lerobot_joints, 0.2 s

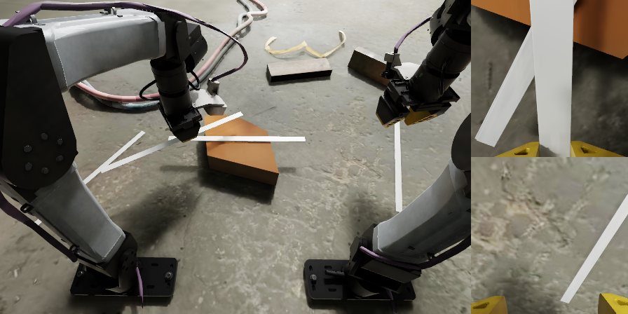R joints -20 95 85 -79 0 -28, 282 -332 162, 3 0 -100, 14 -99 1, 45. L joints -20 97 77 -71 -1 40, 284 130 115, -1 1 -100, -86 -50 0, 14. Camera -85 3 549, 57 2 -82, 2 -100 -1
{"right_j1.pos": -20.0, "right_j2.pos": 94.9, "right_j3.pos": 85.4, "right_j4.pos": -78.9, "right_j5.pos": -0.4, "right_j6.pos": -28.3, "right_grip.pos": 48, "left_j1.pos": -19.6, "left_j2.pos": 97.2, "left_j3.pos": 77.4, "left_j4.pos": -70.8, "left_j5.pos": -0.6, "left_j6.pos": 39.9, "left_grip.pos": 15}

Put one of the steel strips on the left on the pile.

{"right_j1.pos": -30.1, "right_j2.pos": 101.2, "right_j3.pos": 93.6, "right_j4.pos": -82.7, "right_j5.pos": 0.3, "right_j6.pos": -17.2, "right_grip.pos": 48, "left_j1.pos": -32.3, "left_j2.pos": 104.9, "left_j3.pos": 87.6, "left_j4.pos": -73.6, "left_j5.pos": -0.1, "left_j6.pos": 43.6, "left_grip.pos": 0}
